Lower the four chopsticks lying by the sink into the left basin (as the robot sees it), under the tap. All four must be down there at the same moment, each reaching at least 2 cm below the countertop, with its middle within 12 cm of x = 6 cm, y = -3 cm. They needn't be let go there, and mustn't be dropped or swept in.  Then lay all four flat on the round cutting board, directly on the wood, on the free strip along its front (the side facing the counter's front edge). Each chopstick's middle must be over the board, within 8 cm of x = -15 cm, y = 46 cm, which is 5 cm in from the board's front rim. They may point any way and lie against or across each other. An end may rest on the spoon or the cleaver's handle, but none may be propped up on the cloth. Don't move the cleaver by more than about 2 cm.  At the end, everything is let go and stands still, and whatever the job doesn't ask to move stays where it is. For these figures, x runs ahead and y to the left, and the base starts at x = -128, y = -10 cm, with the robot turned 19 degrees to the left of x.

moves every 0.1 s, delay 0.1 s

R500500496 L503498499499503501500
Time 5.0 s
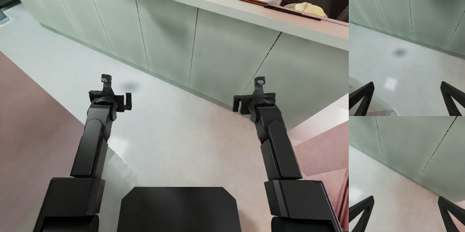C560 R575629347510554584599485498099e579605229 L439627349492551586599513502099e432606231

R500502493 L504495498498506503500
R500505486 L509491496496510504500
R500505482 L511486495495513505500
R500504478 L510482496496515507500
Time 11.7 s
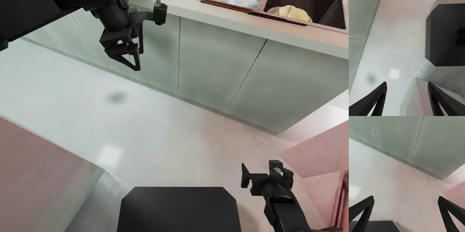C560 R574641281509554583599486499099e578589168 L477571331524597500498501400061e399526294

B520497491
B520497491
B520497491
B520497491
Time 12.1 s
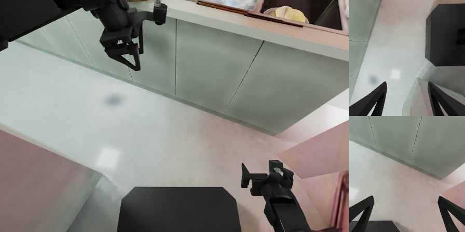C560 R573640283510554583599486498099e576588170 L477570334524597500497501400061e398525297

B520498491
B520498491
B520498491
B520497491
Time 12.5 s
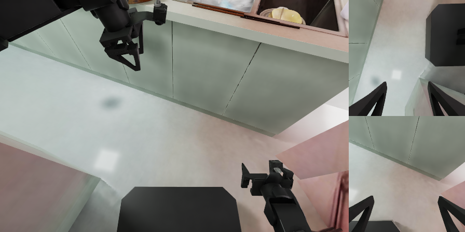C560 R573642284509554583599486498099e577590171 L477573334524597500498501400061e398528297

B520497491
B520497491
B520497491
B520498491
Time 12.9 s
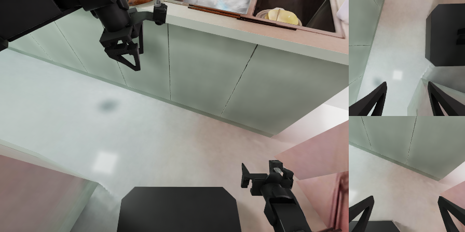C560 R574641281509554583599486499099e579589168 L477571331524597500499501400061e399527293

B520498491
B520498492
B520497492
B520497491
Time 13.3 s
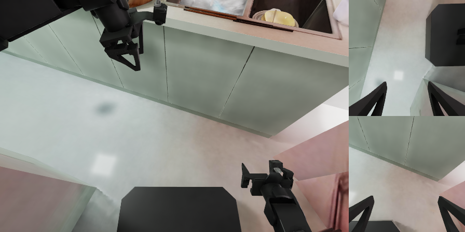C560 R576642282509554583599486499099e580590169 L479572332524597500498501400061e401527295

B520497491
B520497491
B520498491
B520498491
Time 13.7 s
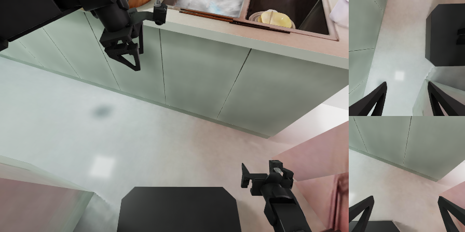C561 R570641278510554583599486498099e573588165 L474571329524597500497501400061e395526292

B520498491
B520497491
B520497491
B520497491
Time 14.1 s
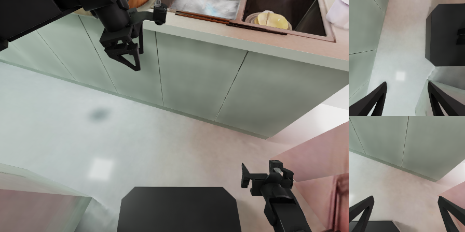C560 R573640282510554583599486498099e576588169 L477570333524597500498501400061e398526296

B520497491
B520498491
B520498492
B520498491
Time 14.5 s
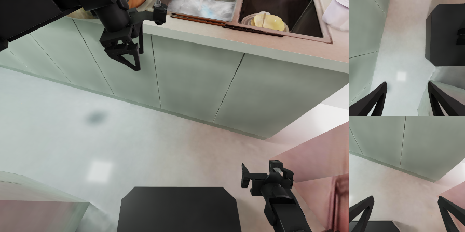C560 R574641287508554584599486499099e579589174 L477571336524597500499501400061e399526299

B520498491
B520497491
B520497491
B520497491
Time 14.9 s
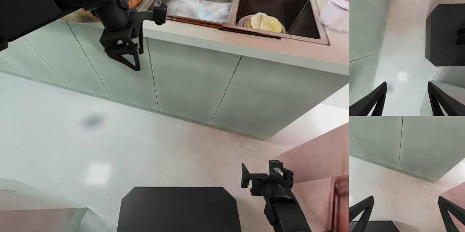C560 R573641282509554583599486498099e576589169 L477571332524597500498501400061e398526295

B521497491
B521498491
B521498491
B520498491
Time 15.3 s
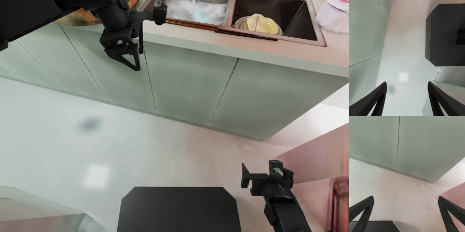C561 R574638279509554583599486498099e578586167 L478568330524597500498501400061e399523293

B520498491
B520497491
B520497491
B520497492
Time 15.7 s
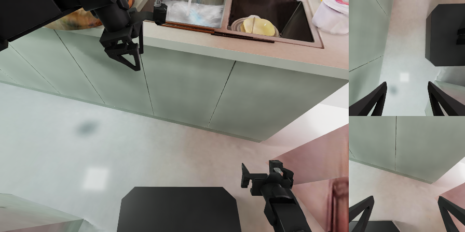C560 R573640281509554583599486499099e577588168 L476570331524597500498501400061e397525293

B520498492
B520498491
B520498491
B520498491
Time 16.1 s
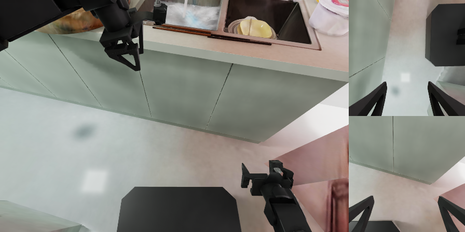C560 R574643280510554583599486498099e577591167 L478573331524597500497501400061e399529294

B520497491
B520497491
B521497491
B521498491
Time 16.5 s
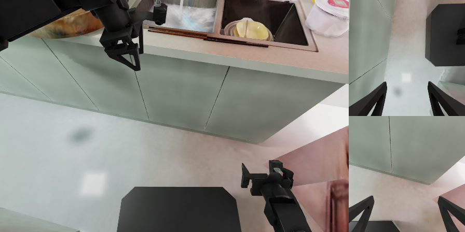C561 R573640281509554583599486498099e576588169 L477570332524597500498501400061e398526295

B521498491
B520498491
B520498492
B520497491
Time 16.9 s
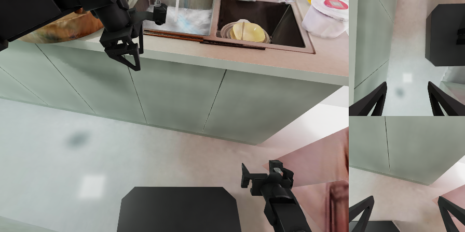C560 R573640284509554583599486499099e577588172 L477570334524597500498501400061e398525297

B520497491
B520497491
B520498491
B520498491
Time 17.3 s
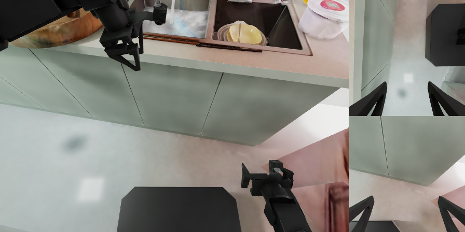C560 R574641283509554583599486499099e578589170 L478571333524597500498501400061e399526296

B520498491
B521498491
B521498491
B521498491
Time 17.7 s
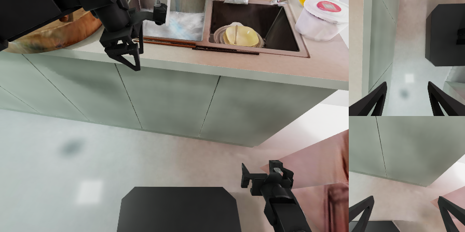C559 R570640283509554583599486498099e573588171 L474570334524597500498501400061e395526297

B521498491
B520497491
B520497492
B520497492
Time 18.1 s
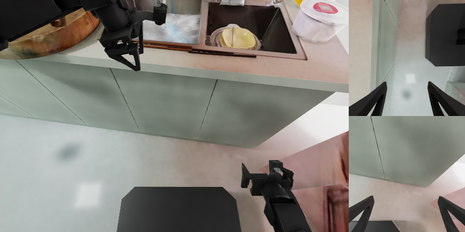C561 R575639280509554583599486498099e578587167 L478569330524597500498501400061e399525293

B520498491
B520498491
B520498491
B520498491
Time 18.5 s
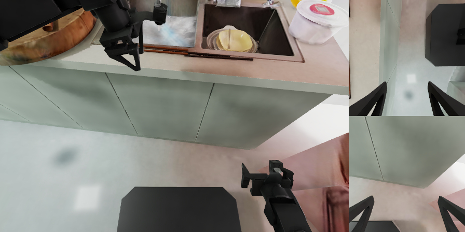C560 R572641282509554583599486498099e576589170 L476571333524597500498501400061e397526296

B521498491
B521498491
B521498491
B521497491
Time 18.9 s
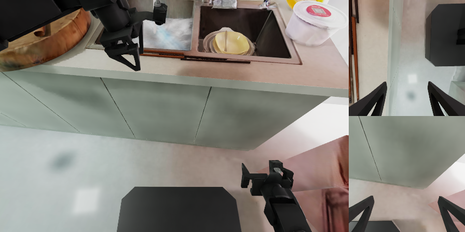C560 R577640281509554583599486498099e581587169 L481570332524597500498501400061e402525295

B520497491
B520497492
B520498492
B520498491
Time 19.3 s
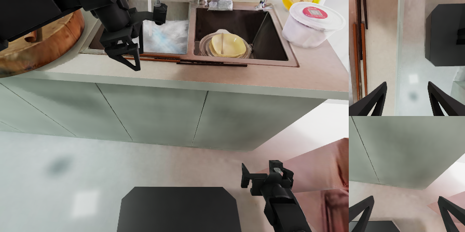C560 R573640286509554583599486498099e576588173 L477570337524597500498501400061e398525300

B520498491
B520498491
B520498491
B521498491
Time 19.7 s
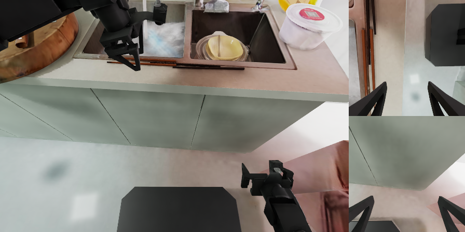C561 R575642286510554583599486498099e578590174 L479572337524597500498501400061e400528300

B521498491
B521498491
B521497491
B520497491
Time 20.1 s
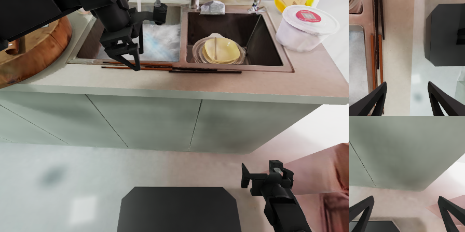C561 R575641282509554583599486498099e578589170 L479571333524597500498501400061e400526296

B520497491
B520498491
B520498491
B520498491
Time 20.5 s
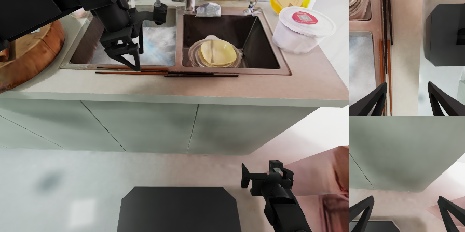C560 R574641281509554583599486498099e577589169 L478571332524597500498501400061e399527295

B521498492
B521498491
B521498491
B521498491
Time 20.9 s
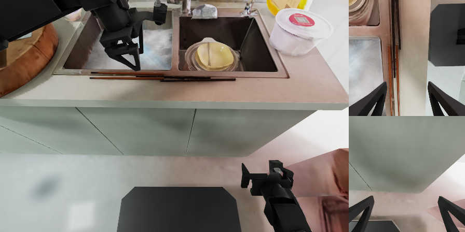C560 R571638282508554583599486499099e576586170 L475569332524597500499501400061e396524294

B520498491
B520498491
B520498491
B520498491
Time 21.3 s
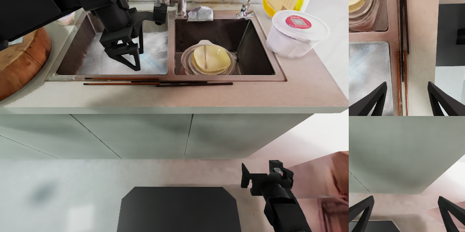C560 R573642282509554583599486498099e577590169 L477572333524597500498501400061e398527295

B516498494
B511499497
B506499498
hold
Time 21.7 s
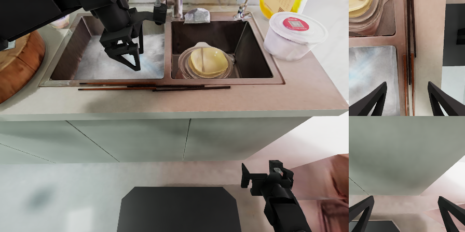C560 R573640283509554583599486499099e577588170 L476570333524597500499501400061e398525295

hold
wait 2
L493506501500500502500
L486512501500499505500
L476521503499498509478e496488497
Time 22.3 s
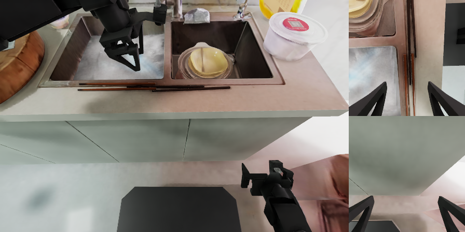C560 R573640283509554583599486499099e577588170 L476570332523597500498501400061e398525295

L469526504499498511478e494484496
L468521507501497511490
L472520505500497508486
L473524503500499509485e498490499
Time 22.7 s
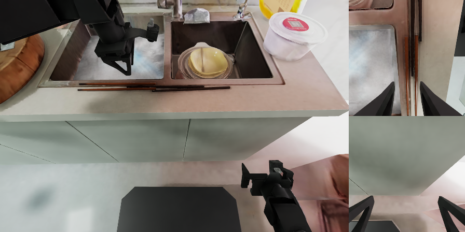C560 R573640283509554583599486499099e577588170 L467579334511599500499501400034e397521294

L473523503500498509492e500485500
L479512503500498507500
L488509504500498503500
L491515502e502493502
